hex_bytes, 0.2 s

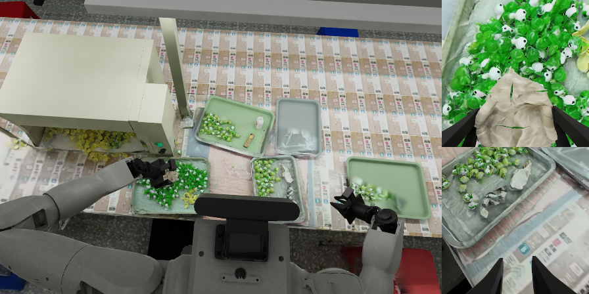R 469 1143 265, -52 70 49, 69 0 73, 26. L -211 1244 399, 50 86 13, 25 0 -97, 66. Camera 1297, 1 92 40, 100 -2 0

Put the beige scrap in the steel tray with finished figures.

800800800800800800AFE8098017E67F47F97F47F5
